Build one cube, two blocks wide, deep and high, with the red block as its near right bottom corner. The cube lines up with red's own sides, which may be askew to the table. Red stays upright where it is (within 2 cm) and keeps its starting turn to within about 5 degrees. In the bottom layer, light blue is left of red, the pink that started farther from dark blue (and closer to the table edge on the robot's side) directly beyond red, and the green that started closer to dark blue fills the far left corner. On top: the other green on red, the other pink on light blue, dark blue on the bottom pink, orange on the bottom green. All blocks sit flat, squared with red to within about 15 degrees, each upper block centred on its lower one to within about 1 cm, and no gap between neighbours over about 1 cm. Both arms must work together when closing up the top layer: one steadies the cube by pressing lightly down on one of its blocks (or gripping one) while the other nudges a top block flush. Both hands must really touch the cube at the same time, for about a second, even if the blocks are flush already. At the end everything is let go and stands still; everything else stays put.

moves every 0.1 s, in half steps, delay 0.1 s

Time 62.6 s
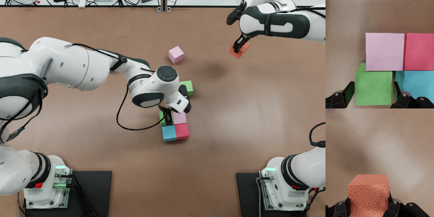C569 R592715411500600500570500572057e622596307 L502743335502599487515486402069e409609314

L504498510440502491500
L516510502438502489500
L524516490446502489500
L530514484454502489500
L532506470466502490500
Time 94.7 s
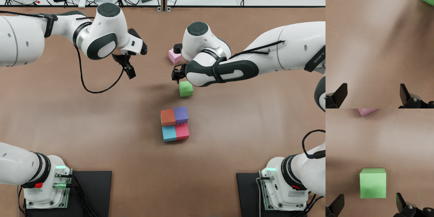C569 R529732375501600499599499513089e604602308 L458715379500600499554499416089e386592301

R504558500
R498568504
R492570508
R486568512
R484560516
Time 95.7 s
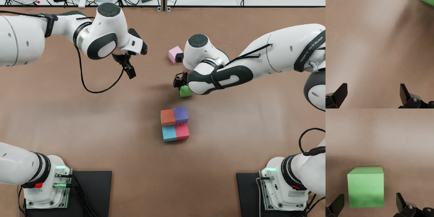C569 R531745372501600498599499512089e602605312 L458715379500600499554499416089e386593301

R486538520
R486534518
R484530518
R484524518
R484520520
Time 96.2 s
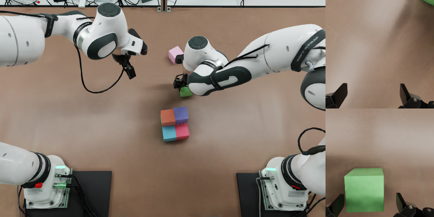C569 R532748372501600498599499512089e601607313 L458715379500600499554499416089e386593301

R484518520
R484518520
R486518516
R488514512
R490508508
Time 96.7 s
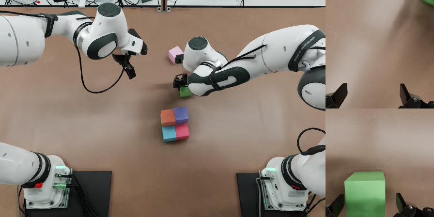C569 R531749374500600499599500512089e600608314 L458715379500600499553499416089e386593301

R494502504
R498498502
R502494500
R504496498
R504496498
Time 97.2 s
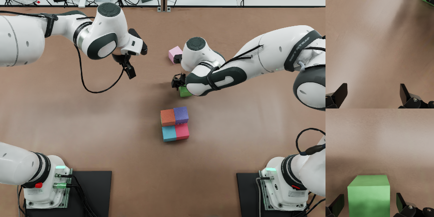C569 R529751375499600500599501512089e599609315 L458714379500600499553499416089e386592301

R504496498
R504496498
R504496498
R504496498
R504496496
R504496496500500498460
R504496496500500498460
R504496496500500498460
R504496496500500498460
R504496496500500498460
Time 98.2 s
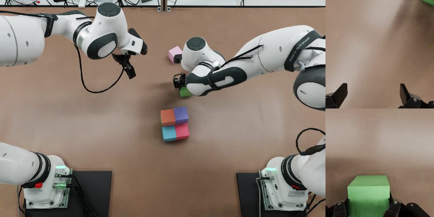C569 R529750375500600500599500512058e599609315 L458714379500600499553499416089e386592301

R504498496500500498460
R504498496500500500460
R504500498
hold
hold
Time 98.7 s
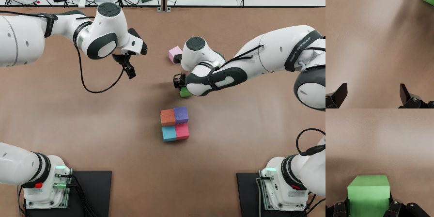C569 R530750375500600500599500512058e599609315 L458714379500600499553499416089e386592301

hold
R498480498
R498460500
R498432498
R498412494
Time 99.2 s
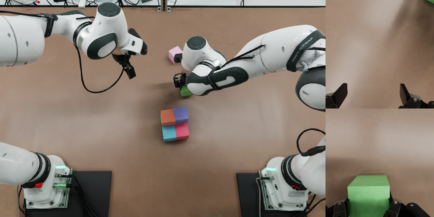C569 R530748375500600501599500512058e600607313 L458714379500600499553499416089e386592301

R498402484
R494400474
R491404458494500504490
R489410448494500504490
R487420436494500504490 L514502512502498498500
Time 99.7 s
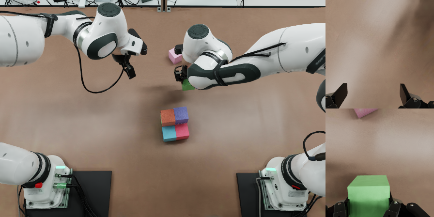C569 R530728373502600503599498512058e606599304 L458714379500600499553499416089e386593301

R487428426494500504490 L530506526504498496500
R485440414494500504490 L553508543506498494500
R483448406494500504490 L575512561506498490500
R481460400494500504490 L591520573506498488500
R481468396494502506490 L599528581504498488500
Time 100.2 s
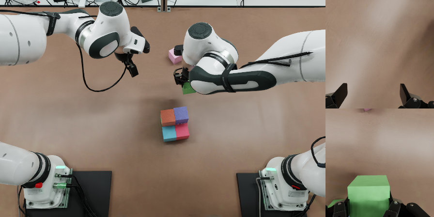C569 R529717362502600503599497513058e610594294 L462713382501600502553501415089e387594303

R483474394494502506490 L599534585504496488500
R483478394494502504490 L599536587504496488500
R483480394494500504490 L599534587504496488500
R481480394494500504490 L599532587504496488500
R481480396494500504490 L599530585504496488500
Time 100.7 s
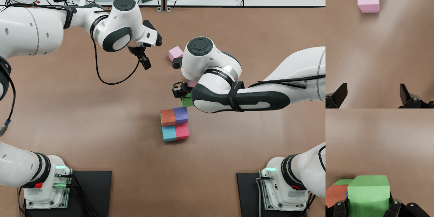C569 R527713344502600502599498514058e614590284 L477716393507600505553501415089e392601314

R481478396494502504490 L597530587506496488500
R481480396494502504490 L597530587506496488500
R481482394494500504490 L595530587506496488500
R483496398494500504490 L595532587506496488500
R483508400496500504490 L595532587506496490500
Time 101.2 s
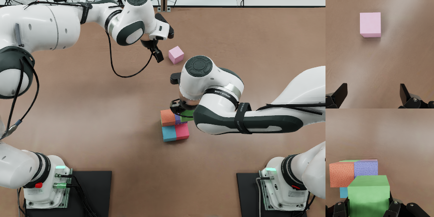C569 R524711326502600502599498514058e617588276 L491718404513599508552500415089e399610323

R485522426496500504490 L595534587506496490500
R483532450496500506490 L593534587506494490500
R482524474494502508490 L589538585504494490500
R480514488494502508490 L581540579502494492500
R476506492494502508490 L563538567502496494500
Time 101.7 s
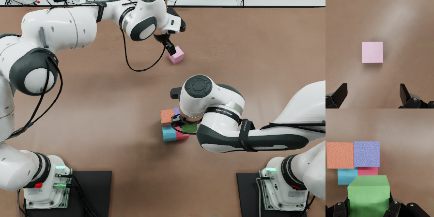C569 R525715315504600502599496515058e619588273 L507720416520597512552500415089e407623330

R472502494494502508490 L551544559502496496500
R472500494494502508490 L541546551502496496500
R472500494494502508490 L533544546502496496500
R478502494494500506490 L529542540502498496500
R482504496 L522538536
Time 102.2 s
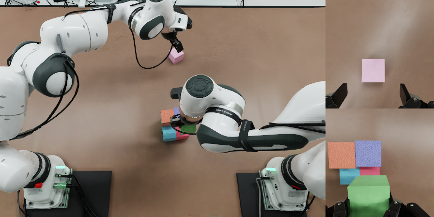C569 R524715315501600501599499513058e618588273 L516725423523596514553499415089e413635334

R488504498 L516538532504498498500
R490504500 L512538528
R492502502 L508538524504498498500
R494500502 L508538524
R496498500 L508536524504498494500
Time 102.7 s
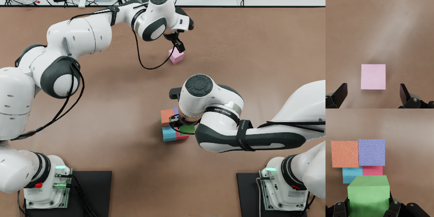C569 R522715314500600500599500515058e618588274 L517728424524596515553500415089e415639335

L506532524504498496500
L506528522
R504498498 L504526520
R504498498 L504522520
R504498500 L504522520
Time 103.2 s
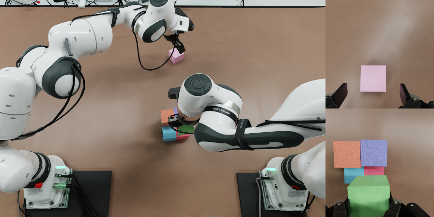C569 R522715314500600499599500515058e617588274 L518729424525596515553500416089e415640335

R504498500 L504522520
R504498500 L504520518
R504498500 L504516514
R504498500 L504508508
R504498500 L504500504
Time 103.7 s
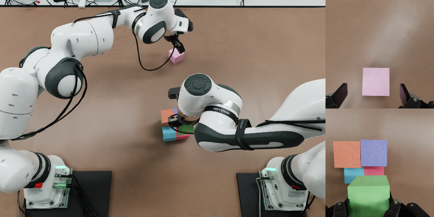C569 R522715314500600499599500515058e617588274 L518733427525595516554500416089e416642336

R504498500 L502496500
R504498500 L500494498
L496496496
L494498496
L494500496
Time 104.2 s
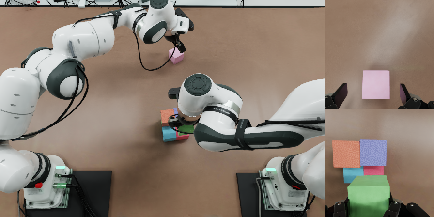C569 R522715314500600499599500515058e617588275 L519732428526595517554500416089e416644336

L494500496
L494498496
L496498496
L496498496
R500516502502502500490 L496516496
R500536504 L496534496
R498560504 L498556496
R498580506 L502574498
R494574506 L506562500
R494576508 L510556502
R492570508 L510546506
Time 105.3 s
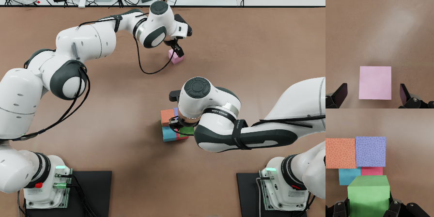C569 R523723314501600498599500515058e614589278 L517742426524596515554500416089e417647337

R492562508 L510534508
R492554512 L510532508
R492546514 L512530508
R492538516 L512528510
R492534518 L514520510
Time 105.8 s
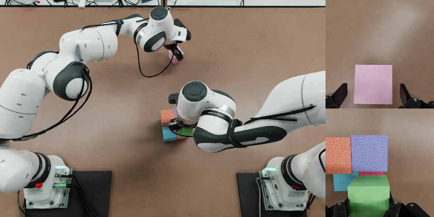C569 R523729315501600498599499514058e611590282 L517747426524596515554500416089e417649337

R492532520 L514514510
R490528518 L514508512
R490528516 L514506512
R488528512 L512506512
R488530510 L512506512
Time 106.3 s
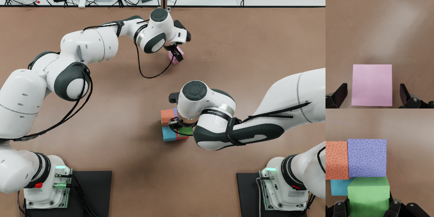C569 R523731316501600498599499514058e610591284 L517748426524596515554500416089e417650337

R488532508 L512506510
R488530508 L508506508
R488530508 L506504504
R488526508
R488524508
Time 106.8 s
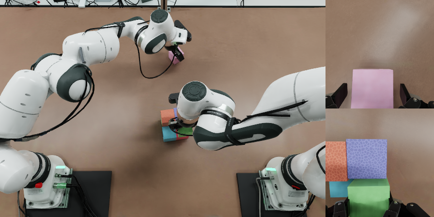C569 R523732317501600498599499514058e609591285 L519749427525595517554500416089e418653337

R488522508 L498496500
R488522508 L498496500
R490520504
R492516502 L496500498
R494508500 L496500496
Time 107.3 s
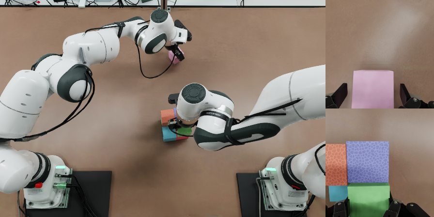C569 R522735317500600500599500514058e608592286 L519749427526595517554500416089e418653337

R496500500 L496500496
R498496500 L496500496
R498494500 L496500496
R500496498 L496500496
L496500496
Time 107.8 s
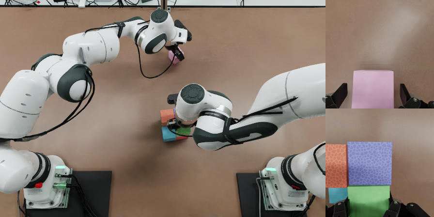C569 R521736318500600500599500514058e607593287 L519749427526595517554500416089e418653337

R504498498 L496500496
R504498500 L496500496
R504498500 L498500498
R504498500 L498498498
R504498500
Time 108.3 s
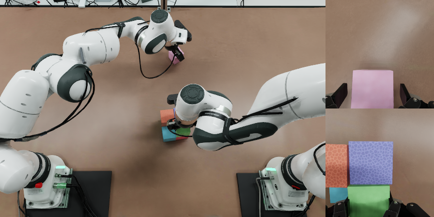C569 R521736318500600500599500514058e607593287 L519749427526595517554500416089e418653337

R504498500
R504498500500502500531 L498498498498498500460
R504498500500502500531 L498498498498498500460
R504498500500502500531 L498498498498498500460
R504498500500500500523 L498498498498498500460
R504498500500500500511 L498500498498498500460
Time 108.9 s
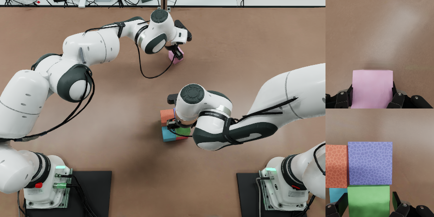C569 R521736318500600500599500514083e607593287 L519749427526595517554500416059e418653337

R504498498 L498500498498498500460
R504498498 L498500498498498500460
R504498498
R504498498
R504498498
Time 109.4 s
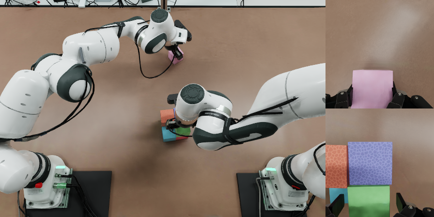C569 R521736318500600500599500513089e607593287 L518749427525595516554500416059e418653337

R504498498
hold
R504470500
R506440502
R508434500
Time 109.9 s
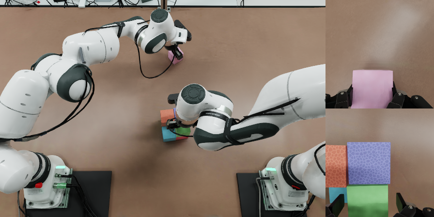C569 R522734318500600501599500513089e608592286 L518749427525595516555500416059e418653337

R520420502498490500500
R532416504498480500500
R530438502496482500500
R528460502498470500500
R524478502496460500500
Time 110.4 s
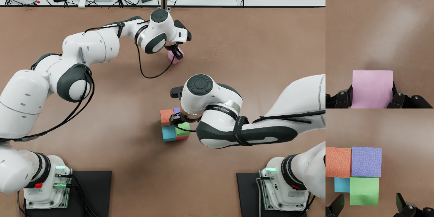C569 R525721319500600502598499520089e616589277 L518749427525595516555500417059e418652337

R522490500494450500500 L500480500
R520494504494446500500 L500460500
R520492506494444500500 L500434498
R522492506496444500500 L498414496
R522490504496444500500 L498404486
